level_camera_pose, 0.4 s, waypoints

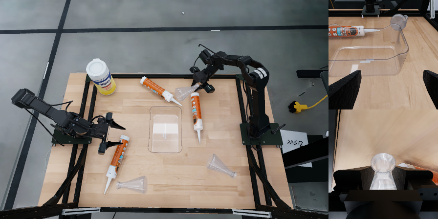R 166 1007 566, -54 77 -33, 51 -1 -86, 32. L -208 864 236, 93 37 -8, -7 -3 -100, 64. Camera 1029, -1 92 39, 100 1 0
R541752391446577467551499414032 L448716309593537492493497400064

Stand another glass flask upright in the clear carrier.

R541752391446577467551499414000 L449722295579560492493496400064
